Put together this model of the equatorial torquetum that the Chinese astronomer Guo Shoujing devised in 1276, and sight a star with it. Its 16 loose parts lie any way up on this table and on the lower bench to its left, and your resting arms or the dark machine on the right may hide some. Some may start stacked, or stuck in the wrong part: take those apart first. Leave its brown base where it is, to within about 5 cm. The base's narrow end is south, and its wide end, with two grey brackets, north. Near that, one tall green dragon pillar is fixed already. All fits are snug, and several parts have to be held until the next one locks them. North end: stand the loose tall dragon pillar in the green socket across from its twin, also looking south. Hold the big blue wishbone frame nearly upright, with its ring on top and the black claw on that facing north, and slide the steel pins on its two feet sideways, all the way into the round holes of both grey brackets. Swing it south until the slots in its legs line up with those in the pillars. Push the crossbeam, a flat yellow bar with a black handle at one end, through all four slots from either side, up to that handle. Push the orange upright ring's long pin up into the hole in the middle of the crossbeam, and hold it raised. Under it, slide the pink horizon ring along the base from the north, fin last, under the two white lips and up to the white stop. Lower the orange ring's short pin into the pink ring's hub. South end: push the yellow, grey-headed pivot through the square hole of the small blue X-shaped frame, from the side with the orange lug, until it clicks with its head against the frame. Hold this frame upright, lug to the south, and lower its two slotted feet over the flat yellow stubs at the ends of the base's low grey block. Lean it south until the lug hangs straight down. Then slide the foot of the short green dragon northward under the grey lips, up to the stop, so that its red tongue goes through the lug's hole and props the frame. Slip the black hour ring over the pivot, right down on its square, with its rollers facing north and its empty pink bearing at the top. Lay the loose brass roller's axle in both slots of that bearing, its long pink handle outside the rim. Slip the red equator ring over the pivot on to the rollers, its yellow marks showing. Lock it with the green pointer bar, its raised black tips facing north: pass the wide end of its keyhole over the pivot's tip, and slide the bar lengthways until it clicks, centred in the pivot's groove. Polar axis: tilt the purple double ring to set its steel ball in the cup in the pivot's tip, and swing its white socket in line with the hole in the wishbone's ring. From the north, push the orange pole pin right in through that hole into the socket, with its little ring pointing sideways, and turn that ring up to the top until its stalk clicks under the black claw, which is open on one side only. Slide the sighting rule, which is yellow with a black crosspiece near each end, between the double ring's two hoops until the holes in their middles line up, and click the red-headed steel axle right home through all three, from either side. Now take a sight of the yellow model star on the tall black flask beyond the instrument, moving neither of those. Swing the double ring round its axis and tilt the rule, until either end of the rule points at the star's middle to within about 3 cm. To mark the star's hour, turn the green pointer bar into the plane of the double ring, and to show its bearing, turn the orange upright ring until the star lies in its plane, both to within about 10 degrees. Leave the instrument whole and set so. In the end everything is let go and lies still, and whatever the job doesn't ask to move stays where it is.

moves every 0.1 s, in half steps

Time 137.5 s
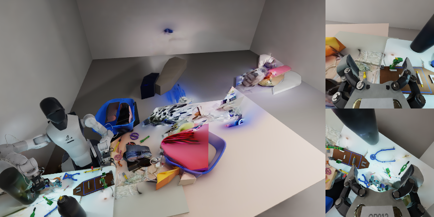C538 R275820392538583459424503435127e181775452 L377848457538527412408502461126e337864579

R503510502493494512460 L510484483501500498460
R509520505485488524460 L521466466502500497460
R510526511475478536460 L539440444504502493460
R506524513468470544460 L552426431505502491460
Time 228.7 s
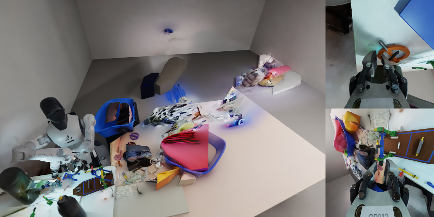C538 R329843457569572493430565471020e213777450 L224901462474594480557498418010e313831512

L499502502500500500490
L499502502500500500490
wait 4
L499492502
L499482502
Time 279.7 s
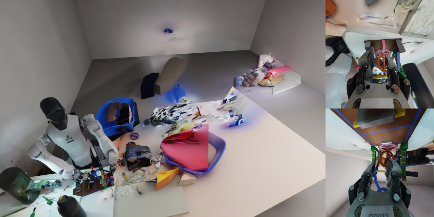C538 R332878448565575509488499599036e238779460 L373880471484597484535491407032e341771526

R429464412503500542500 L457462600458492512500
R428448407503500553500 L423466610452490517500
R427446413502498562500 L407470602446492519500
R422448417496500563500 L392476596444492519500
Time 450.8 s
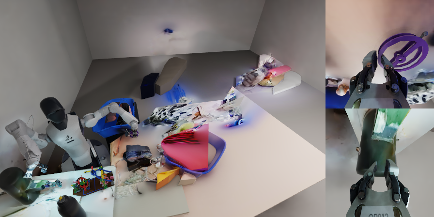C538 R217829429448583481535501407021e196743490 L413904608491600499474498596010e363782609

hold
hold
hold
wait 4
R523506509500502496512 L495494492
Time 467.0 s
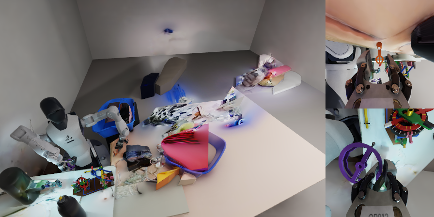C538 R283844453509600504526502403010e211748478 L364901552466582454579498438041e368775581

hold
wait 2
L494510494
L488522488
L486526484
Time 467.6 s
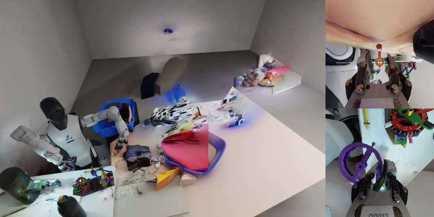C538 R283844453509600504526502403010e211748478 L363904550466582455579499439041e369777581

L486524484
L488524485
L488524485
L489522487
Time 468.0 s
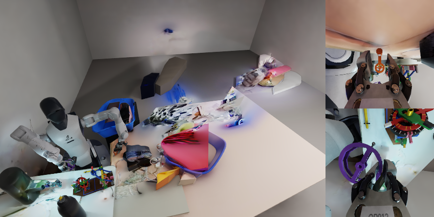C538 R283844453509600504526502403010e211748478 L361909548466582455579499439041e370781583

L489520487
L494514491
L494508494
L499504497500500500460
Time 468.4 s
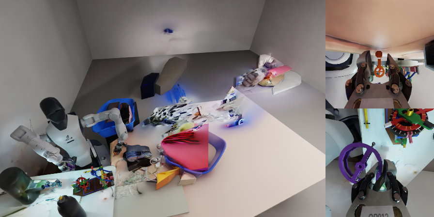C538 R283844453509600504526502403010e211748478 L360911546465582454579499438036e371784583

L499504502500500500460
L503504502501498498470
L505504503501498498482
L505504503501500498482
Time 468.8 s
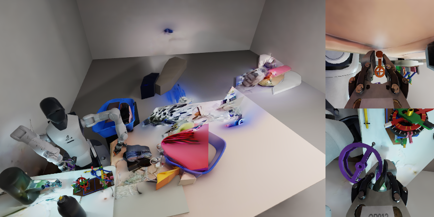C538 R283844453509600504526502403010e211748478 L359911546465582454579499439018e371784583

L505504503501500498482
L505504503
L505504503
L505504503
L505504503
L505490503
L505476503
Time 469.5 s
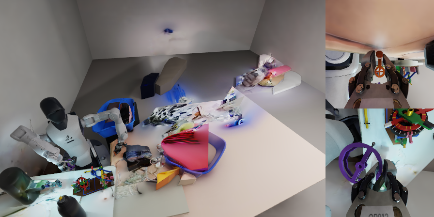C538 R283844453509600504526502403010e211748478 L360910546466582454579499439018e371783583

L501466498
L499462497
L498464499
L500466500
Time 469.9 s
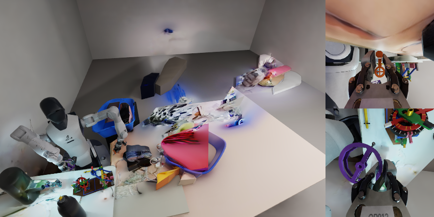C538 R283844453509600504526502403010e211748478 L360903546466582454579499439018e369777582

L498478499
L501490498
hold
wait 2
R509504501507512497491 L478484494497502498490
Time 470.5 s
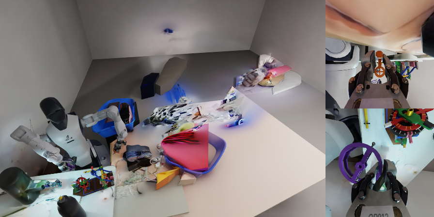C538 R284844453509599505524502403010e211749478 L359901546466582454579498439018e368773581

R515508502511526493491 L456470492496502495490
R522512499517542492491 L429450482494506494490
R528514501522552487491 L417436475491510492490
R532518498524558487491 L436422447477518484490
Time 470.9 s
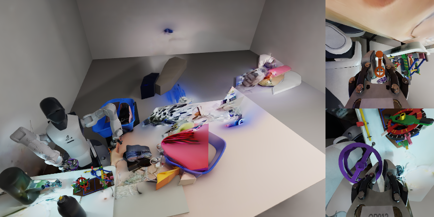C538 R288846453520597513494515401010e211750475 L347891542468581450575489434018e363764579

R531520500526560485491 L462414425469524474490
R532520501526560485491 L496416406464528466490
R531520503526560485491 L517422400462532463490
R531520503526560485491e477522465 L528428393461532460490
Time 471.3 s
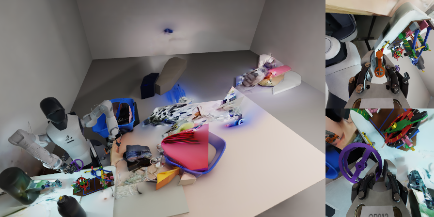C538 R295850452538591517455534418010e209753470 L346875525476574437554456428018e355754579

R528520503527560486491e475524464 L525428391462530458490
R533520508528558484491 L519430388464532455490
R533520508526558485491 L513430386466532451490
R530520509526558485491 L507432385470532449490
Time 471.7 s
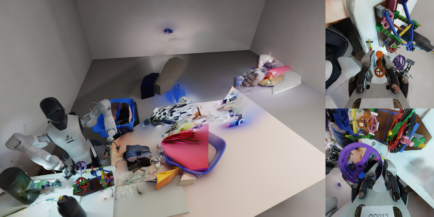C538 R300853452553583514433552447010e206757465 L349864507482565426523430433018e352750578

R531520510527558486491 L503434384471532447490
R531520510527558486491 L497436386471532447490
R531520510526558485491 L496440387473532448490
R531520510526558485491e502536466 L492444387474532447490
